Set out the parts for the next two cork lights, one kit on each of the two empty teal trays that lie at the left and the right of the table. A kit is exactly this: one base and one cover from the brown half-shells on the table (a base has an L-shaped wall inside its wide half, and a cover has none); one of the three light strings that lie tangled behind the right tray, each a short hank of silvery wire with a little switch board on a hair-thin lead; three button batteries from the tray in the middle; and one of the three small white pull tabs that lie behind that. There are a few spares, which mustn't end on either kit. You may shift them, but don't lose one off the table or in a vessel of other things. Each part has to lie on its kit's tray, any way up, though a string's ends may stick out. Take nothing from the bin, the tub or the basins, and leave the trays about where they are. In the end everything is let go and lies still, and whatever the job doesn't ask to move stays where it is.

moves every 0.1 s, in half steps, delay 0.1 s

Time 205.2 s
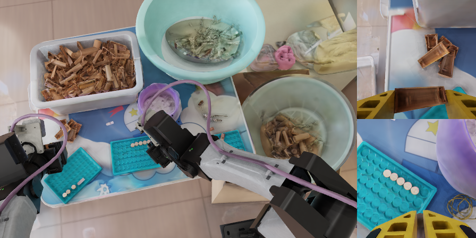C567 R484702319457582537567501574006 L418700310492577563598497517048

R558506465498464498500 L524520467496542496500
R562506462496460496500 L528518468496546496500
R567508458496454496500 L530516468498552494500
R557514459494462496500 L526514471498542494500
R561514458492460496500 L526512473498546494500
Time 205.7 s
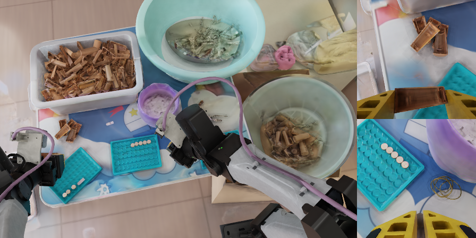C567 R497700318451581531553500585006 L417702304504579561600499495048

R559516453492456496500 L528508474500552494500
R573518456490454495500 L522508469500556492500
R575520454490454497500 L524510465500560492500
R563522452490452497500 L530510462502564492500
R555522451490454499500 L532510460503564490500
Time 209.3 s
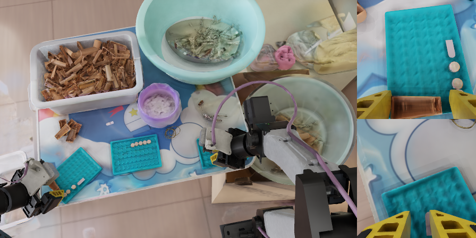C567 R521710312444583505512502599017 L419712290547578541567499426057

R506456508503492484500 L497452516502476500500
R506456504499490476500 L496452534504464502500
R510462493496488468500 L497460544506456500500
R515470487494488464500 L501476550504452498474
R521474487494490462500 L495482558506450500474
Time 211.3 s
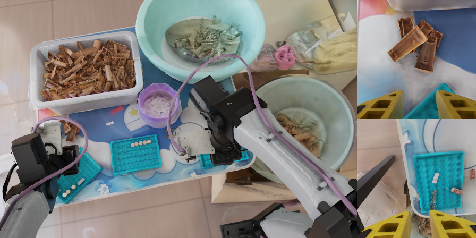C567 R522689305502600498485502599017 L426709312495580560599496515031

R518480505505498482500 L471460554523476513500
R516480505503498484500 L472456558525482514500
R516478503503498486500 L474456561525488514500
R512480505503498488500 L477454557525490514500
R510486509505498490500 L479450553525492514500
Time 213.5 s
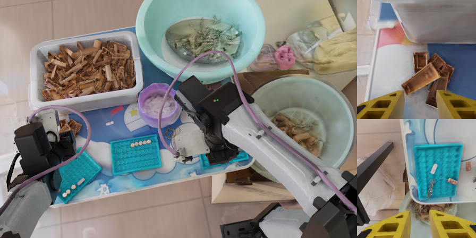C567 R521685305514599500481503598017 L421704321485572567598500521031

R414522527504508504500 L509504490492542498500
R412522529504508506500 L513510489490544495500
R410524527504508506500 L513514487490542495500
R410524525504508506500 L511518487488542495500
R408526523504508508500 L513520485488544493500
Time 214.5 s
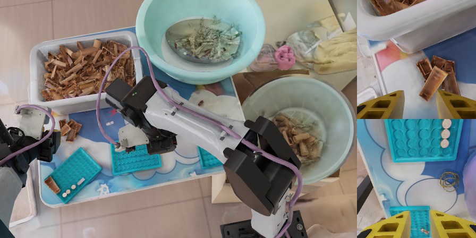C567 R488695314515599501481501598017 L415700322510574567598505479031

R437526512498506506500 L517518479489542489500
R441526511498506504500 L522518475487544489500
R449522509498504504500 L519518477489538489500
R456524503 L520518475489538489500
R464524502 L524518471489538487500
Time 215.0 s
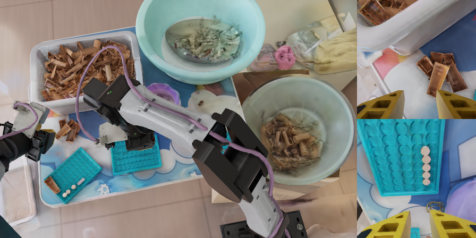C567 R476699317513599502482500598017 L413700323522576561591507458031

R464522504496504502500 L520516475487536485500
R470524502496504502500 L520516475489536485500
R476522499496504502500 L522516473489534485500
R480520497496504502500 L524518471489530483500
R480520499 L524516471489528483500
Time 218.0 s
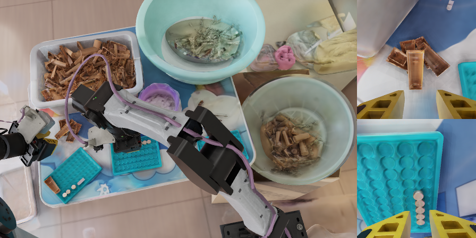C567 R467709319512599501480502598017 L415706320546578542570498429031

R502526500 L507518516
R502518502 L507514512
R504512500 L505506510
R504508500 L503500510
R506506498 L503500510
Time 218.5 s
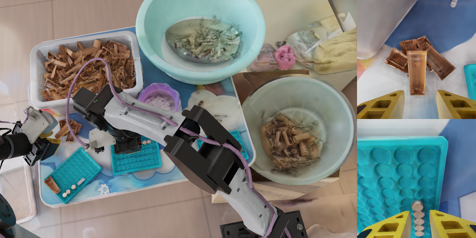C567 R467712319511599501479501598017 L415709321545578543570498429031

R506506498 L504500508
R506506498 L504500508
R506508498 L504506506
R504512498 L504512506
R504512500 L502516504
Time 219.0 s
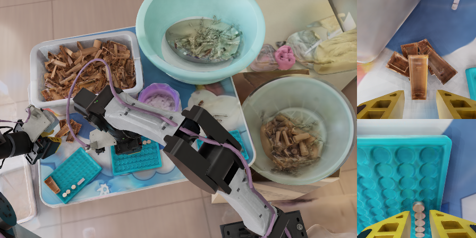C567 R467713319512599501478502598017 L416709322545578543570499429031

R502512502 L504518504
R500510502 L502518506
R500506502 L502512504
R500504502 L498508502
L498504500
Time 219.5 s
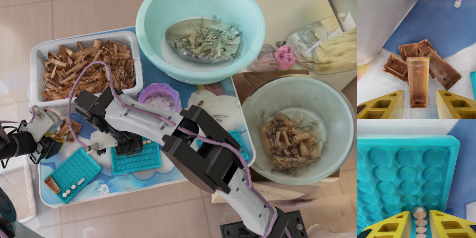C567 R467715318512599501478502597017 L417712323546578543570499429031

L498502500
hold
hold
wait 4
R500500500500500500489 L498502500500500502479
R500500500500500500489 L498502500500500502479
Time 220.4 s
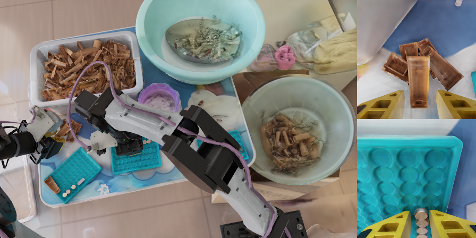C567 R467715319512599501478502597014 L417712323545578543570499429027

R500500498500500500495 L498500500500500500488
L498500500500500500495
L498500500500500500495
L500500500500500500495
R496486502502500502500 L496484506502500502505
R492474504502500504500 L493468510504500504500
R496454502502500502500 L496442506502500502500
R502434498500500500500 L498416502500500502500
R500436500 L500422502
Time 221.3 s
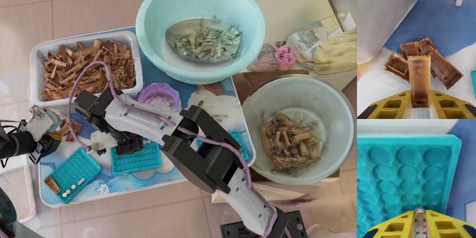C567 R467714318513599500478502597009 L417711323545579543570499429016

R498446500 L502440500
R498458500 L504468496
R498462502 L504480496
R494462504504500506500 L502480502
R492462504504500506500 L500480504
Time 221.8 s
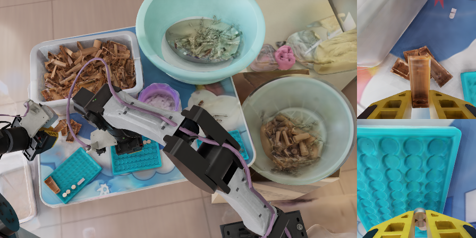C567 R468711318515599499478504597009 L417704323545579542570498429016

R492464506504500508500 L498480506
R492470504504500506500 L498482506
R496482502 L498486506
R498494502 L500494502
R502504500
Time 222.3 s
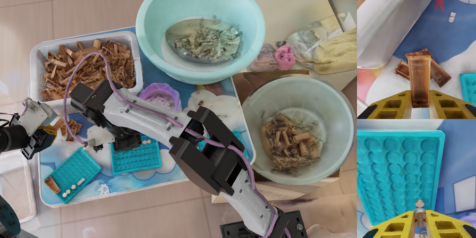C567 R467706319512599501477502597009 L417702323544579543570500429016

R502506500
R500506500
R500506500
R500506500
R500506500
R500506500
R500506500
R500506500
R522506495
R543508489500502500500
R571506482500506500500
R579490485502508504500
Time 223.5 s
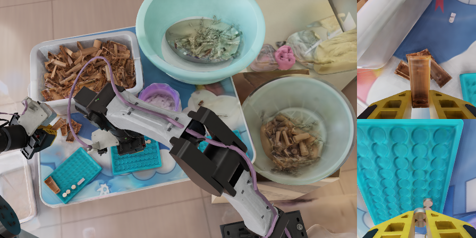C567 R472709316515599499477504597009 L417702323544579543570500429016

R566480498506508508500
R564482500508508508500
R568490494506508506500
R565496492504508504500
R568494494504508504500
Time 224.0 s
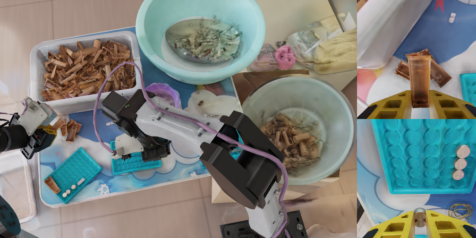C567 R487707312514599499482504598009 L417702323544579543570500429016

R570494494504508506500
R556494495504506504500
R558494493504506504500
R561498492504506504500
R575502486502508502500
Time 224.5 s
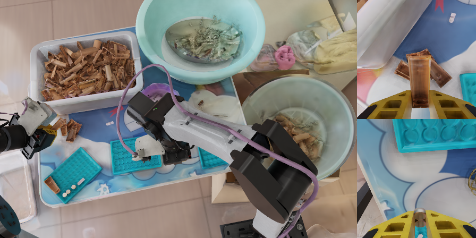C567 R499706310513599499486503599009 L417702323544579543570500429016

R575502488502508502500
R563506492502506502500
R555510491
R538510494
R532514496504502500500
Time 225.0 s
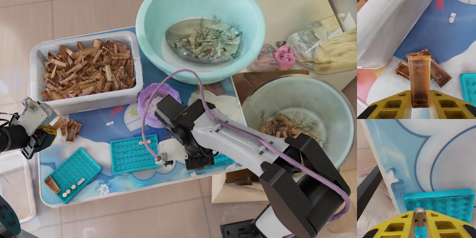C567 R513707307513599498490504599009 L417702323544579543570500429016

R526516500
R526518498
R522518501502504502500
R516516503
R512518503
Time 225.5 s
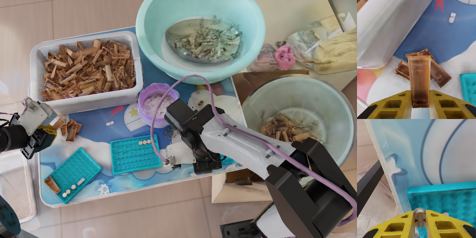C567 R517710306513599498491503600009 L417702323544579543570500429016

R508514500
R508516500
R508518502
R508516500
R508512500
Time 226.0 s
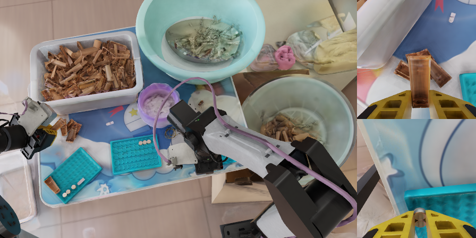C567 R518712306512599499491502600009 L417702323544579543570500429016

R506510500
R508508498
R508508498
R510508497498502498509
R508508496498502498509
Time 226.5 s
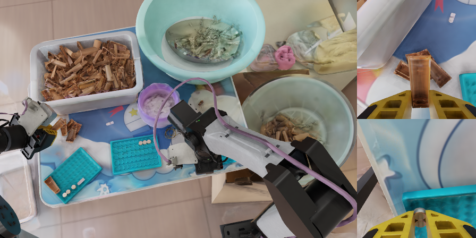C567 R518712306512599500491501600010 L417702323544579543570500429016

R504506498500500498506
hold
hold
hold
hold
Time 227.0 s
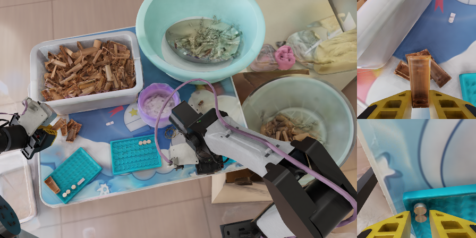C567 R518713306512599499492502600017 L417702323544579543570500429016

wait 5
R498488504502502502500
R494476508504502504500
R468464500502500500500
R444452493502498496500
R418454497503498490500
R414466495499500484500
R430480494497504482500
R436482502499506482500
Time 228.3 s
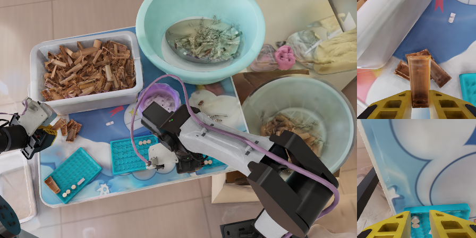C567 R505708306516599501487501599017 L417702323544579543570500429016

R433480510501506482500
R439480514503504484500
R437482516503502484500
R441482519501502482500
R457484515501502486500
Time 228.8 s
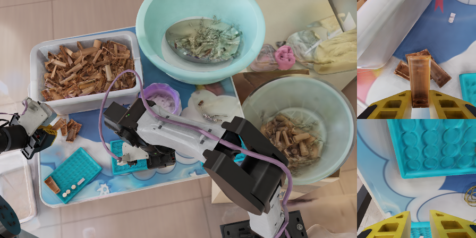C567 R490707309524597502486501599017 L417702323544579543570500429016

R457486517501502486500
R465486514499500484500
R467486514501500488500
R471490512501500488500
R481490509499500488500
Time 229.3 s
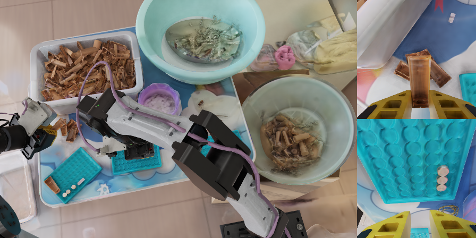C567 R479707315529596504486501599017 L417702323544579543570500429016

R477490513499500488500
R481494511499500490500
R488494505499500490500
R492492504498500492500
R492492504500500492500
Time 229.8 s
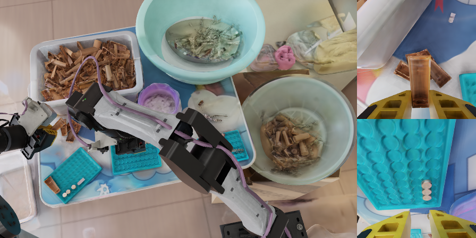C567 R473707318532595504486501599017 L417702323544579543570500429016

R496492500500500494500
R496498500500500494500
R496500502
R492502504
R494500502
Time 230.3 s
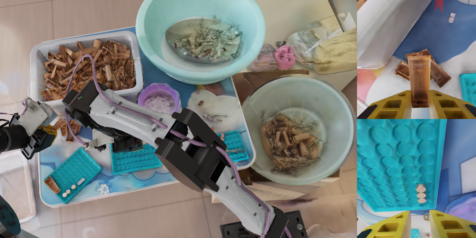C567 R472707320534594504486501599017 L417702323544579543570500429016

hold
R502494496
R502494496
R500494498
R500496498
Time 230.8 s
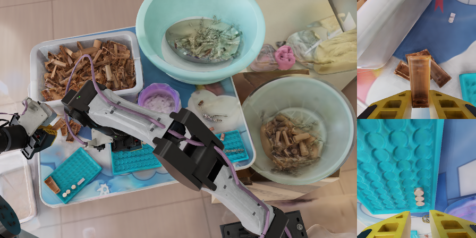C567 R471708320534594504486501599017 L417702323544579543570500429016

hold
R502500496
hold
hold
hold
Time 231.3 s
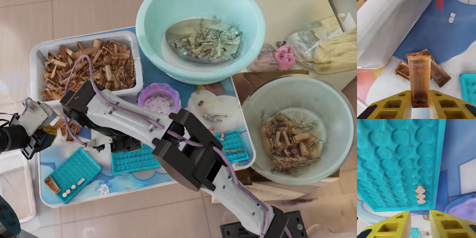C567 R471707319535593504486501599017 L417702323544579543570500429016

hold
R500514502
R500524502
R500528502
R500532502
R498532502
R498530504
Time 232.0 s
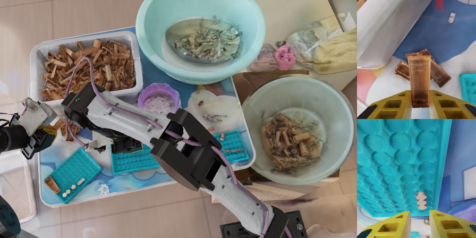C567 R472710319536593503486502599017 L417702323544579543570500429016

R498526502
R500518502
R500514502
R500510502
R500510502
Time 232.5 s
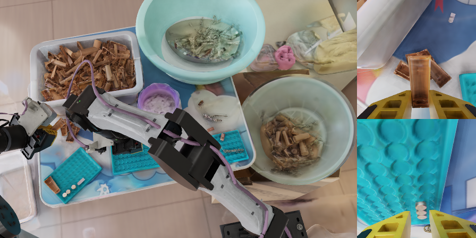C567 R471712320536593504486502599017 L417702323544579543570500429016

R502510502
R502508500
R502510500
R500510502
R498510502
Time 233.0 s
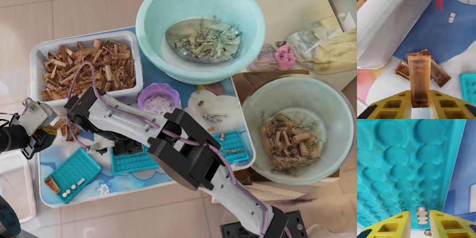C567 R472714319536593504486502599017 L417702323544579543570500429016

R498510502
R500508502
R502506502
R502504500
R502504500
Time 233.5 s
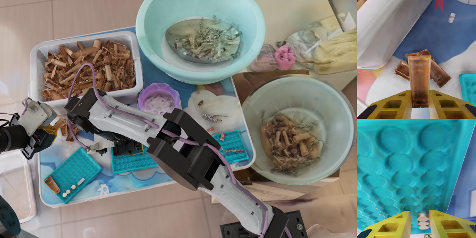C567 R471715320535594504486501599017 L417702323544579543570500429016

hold
hold
hold
R500502502500500500489
R500502502500500500489
R500502500500500500495
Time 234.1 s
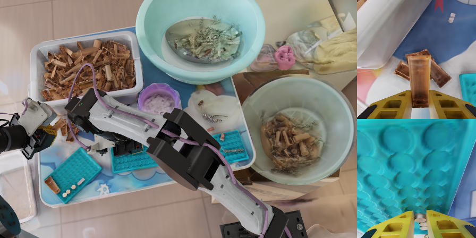C567 R471715320535593504486501599010 L417702323544579543570500429016

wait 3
R496490504
R492478506502500504500
R496456502500500502500
R500436498500500500500
R502440498
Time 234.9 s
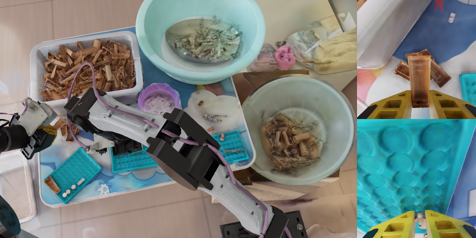C567 R471714320535594504486501599009 L417702323544579543570500429016

R504452496
R508464494
R504468496
R502468498
R500468500
